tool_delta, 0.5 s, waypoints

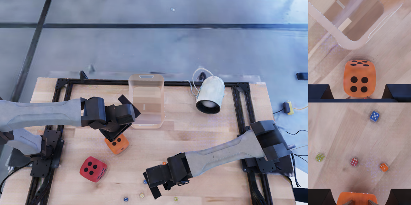R 111 808 61, -2 100 -3, -46 2 89, 27. L -160 743 182, 13 98 12, 68 -1 -73, 28. Camera 884, 1 91 40, 100 -1 0

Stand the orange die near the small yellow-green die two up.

R539499521499496499499 L500500500500500500501
